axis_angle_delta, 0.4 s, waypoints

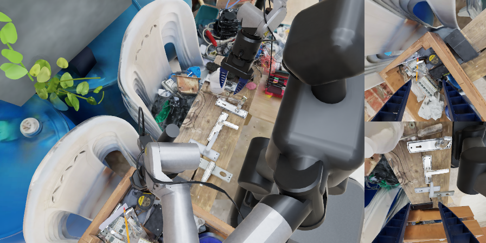R 236 -176 213, 6 41 -91, -98 22 3, 51. L 372 280 312, 28 11 -95, -70 -66 -28, 56. Camera 196 433 1295, 14 -36 -92, -94 -35 0

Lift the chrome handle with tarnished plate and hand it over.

right position: 0.0 0.0 0.0; gripper: 5.2
left position: 3.1 7.4 -13.2; rotation: -0.21 -0.42 0.88 17.7; gripper: 5.6
